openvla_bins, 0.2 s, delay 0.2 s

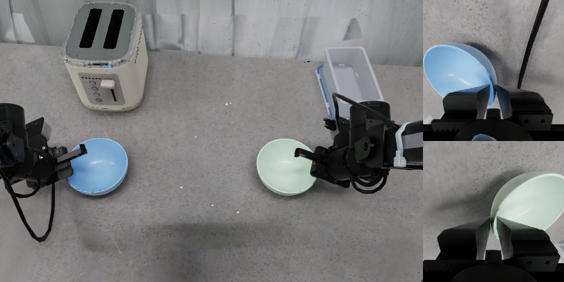R 215 64 775, -26 21 94, -92 -34 -18, 9. L -297 66 778, 20 20 96, -92 37 12, 11. Camera 748, 2 -54 -84

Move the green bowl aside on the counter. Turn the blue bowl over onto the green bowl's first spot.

114 110 137 128 118 112 0 135 123 123 134 134 128 0
